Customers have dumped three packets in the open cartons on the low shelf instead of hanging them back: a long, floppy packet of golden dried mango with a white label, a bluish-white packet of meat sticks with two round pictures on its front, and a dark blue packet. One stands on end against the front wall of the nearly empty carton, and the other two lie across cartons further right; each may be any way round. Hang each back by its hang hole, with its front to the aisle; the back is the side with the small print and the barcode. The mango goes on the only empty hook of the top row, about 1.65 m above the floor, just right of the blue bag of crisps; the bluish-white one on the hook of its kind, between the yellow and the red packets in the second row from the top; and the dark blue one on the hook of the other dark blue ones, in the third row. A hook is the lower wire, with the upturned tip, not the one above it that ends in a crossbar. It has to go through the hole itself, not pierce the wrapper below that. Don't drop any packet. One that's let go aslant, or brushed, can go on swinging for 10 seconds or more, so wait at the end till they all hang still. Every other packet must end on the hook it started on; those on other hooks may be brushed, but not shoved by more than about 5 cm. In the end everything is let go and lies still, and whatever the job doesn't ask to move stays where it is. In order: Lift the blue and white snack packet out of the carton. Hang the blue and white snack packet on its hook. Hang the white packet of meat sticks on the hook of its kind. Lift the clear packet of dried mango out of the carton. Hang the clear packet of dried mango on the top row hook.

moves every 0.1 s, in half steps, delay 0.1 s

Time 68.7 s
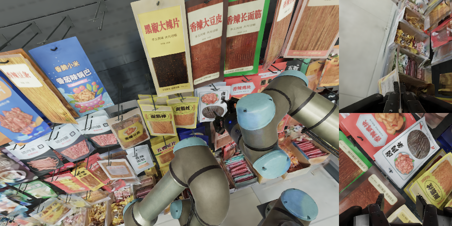C544 R526621373483528594436569467055 L452791335440578519461452579004

L509398521498458485497
L500392521498458485497
L490384520500458485497
L487382517500460485497
L482380514500460485497
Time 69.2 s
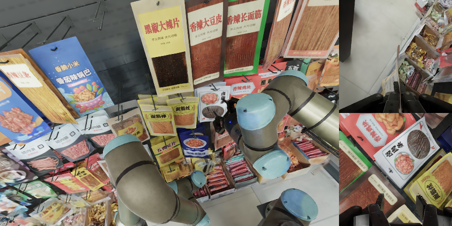C544 R526621373483528594436569467055 L453770338446584501436458564003

L482380512500460485497
L481378509500458485497
L481376507500458485497
L484376504500458485497
L485376502500460485497
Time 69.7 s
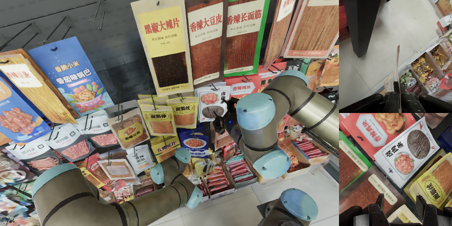C544 R526621373483528594436569467055 L448740340459590483413467537003

L489376501500460484497
L491374504500460484497
L498374506500458484497
L502374507500458485497
L508374510500458485497
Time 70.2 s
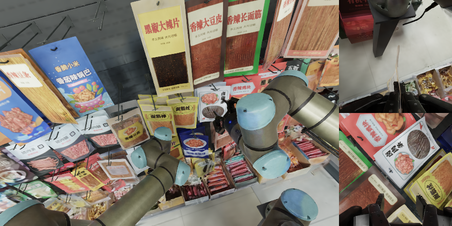C544 R526621373483528594436569467055 L446712341477594473403479508003

L509376513500460485497
L510374515500460484497
L508376515500460484497
L507374512500460484497
L505374512500460484497
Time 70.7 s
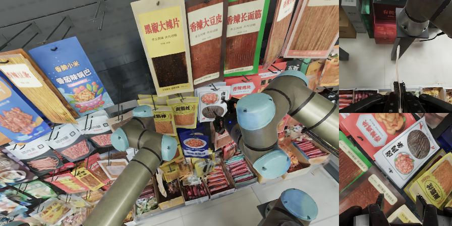C544 R526621373483528594436569467055 L448684343498595469403491477003

L502374507502460484497
L500374506502458486497
L499374504502458486497
L497372503502458484497
L496374499502460484497
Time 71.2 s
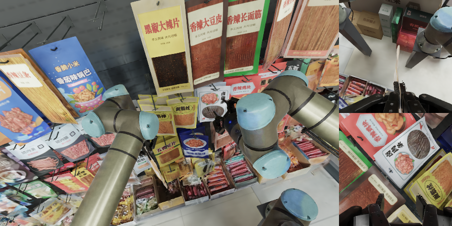C544 R526621373483528594436569467055 L449655344519594472415502447003

L495374496502460484497
L495374495500460484497
L494374492500460484497
L494384490500464484497
L494398490502468486497
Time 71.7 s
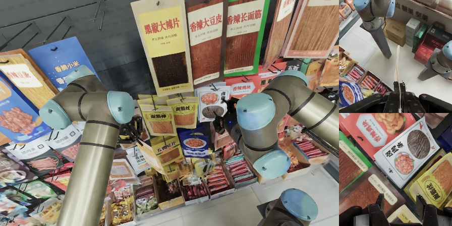C544 R526621373483528594436569467055 L448630343537591481434511426003

L497442495500480492497
L498474499501490498497
hold
hold
R485504496500496506500
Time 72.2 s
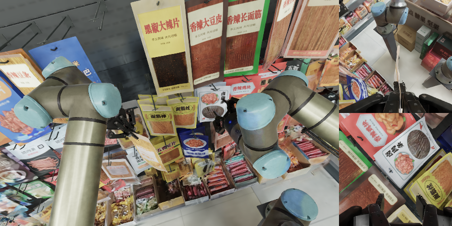C544 R526621373483528594436569467055 L447617342544589487446515417003

R442512486503484519500
R380522467504468538500
R331526437503452555500
R305526402499442564500
R304524369494434567500
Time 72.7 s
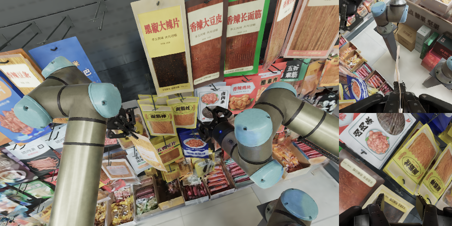C544 R504625366457519588429553454055 L447617342544589488446515417003

R323520345489432563500
R358516338486436556500
R398508358488448544500
R442504403490466528500
R475502454497484512500
